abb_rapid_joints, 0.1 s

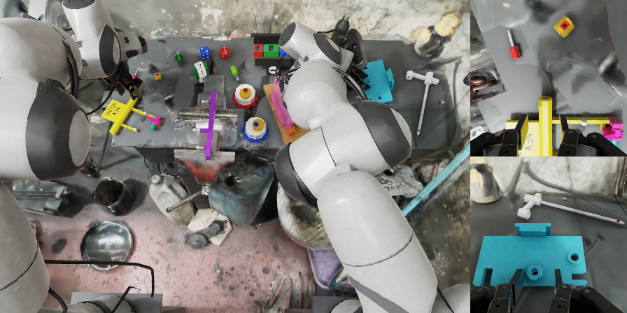R joints 34 67 -39 -77 -21 124 113, 717 -414 42, 1 -81 -59, -100 -2 2, 41. L joints -8 34 11 -106 -9 139 30, 645 331 61, 0 -1 -100, -38 -92 0, 41. Camera 72 -2 922, 39 0 -92, 2 -100 1
T_ROB_R: MoveAbsJ [33.8,66.8,-39.2,-77.1,-20.5,123.8,112.5], vmax, fine, tool0;
T_ROB_R: g_MoveTo 40.6;
T_ROB_L: MoveAbsJ [-7.5,34.2,10.6,-105.6,-9.4,138.7,29.9], vmax, fine, tool0;
T_ROB_L: g_MoveTo 41.3;

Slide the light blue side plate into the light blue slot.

T_ROB_R: MoveAbsJ [33.3,67.7,-39.5,-77.5,-21.2,126.9,113.1], vmax, fine, tool0;
T_ROB_R: g_MoveTo 40.4;
T_ROB_L: g_MoveTo 40.8;
